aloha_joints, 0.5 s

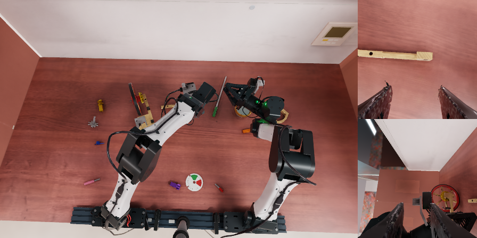R joints -7 123 59 74 -63 99, 488 -153 197, 55 83 8, 4 6 -100, 29. L joints -36 129 104 -45 -22 -44, 454 -4 86, 48 11 -87, 21 -98 -1, 51. Camera 47 17 934, 38 2 -93, 4 -100 -1
[-0.634, 2.251, 1.822, -0.794, -0.390, -0.763, 0.55, -0.129, 2.141, 1.027, 1.291, -1.096, 1.722, 0.31]

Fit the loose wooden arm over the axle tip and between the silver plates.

[-0.606, 2.325, 1.893, -0.747, -0.359, -0.682, 0.55, -0.129, 2.141, 1.027, 1.291, -1.096, 1.722, 0.32]
